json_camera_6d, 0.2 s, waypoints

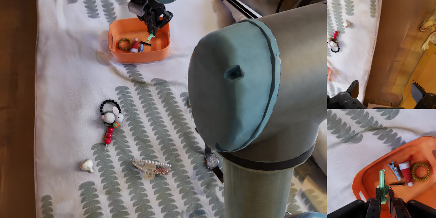R -34 -257 821, 0 43 90, -89 -41 19, 14. L -384 59 336, -20 -3 98, -92 34 -18, 88. Camera 760, 0 -42 -91
{"right": {"position": [-0.034, -0.257, 0.821], "rotation": [-0.449, 0.808, -0.382, -0.894, -0.407, 0.190], "gripper": 0.014}, "left": {"position": [-0.384, 0.059, 0.336], "rotation": [0.326, 0.941, 0.091, -0.925, 0.337, -0.176], "gripper": 0.088}}

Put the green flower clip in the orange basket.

{"right": {"position": [-0.034, -0.249, 0.838], "rotation": [-0.449, 0.807, -0.383, -0.893, -0.407, 0.191], "gripper": 0.000}, "left": {"position": [-0.384, 0.059, 0.336], "rotation": [0.326, 0.941, 0.091, -0.925, 0.337, -0.176], "gripper": 0.088}}
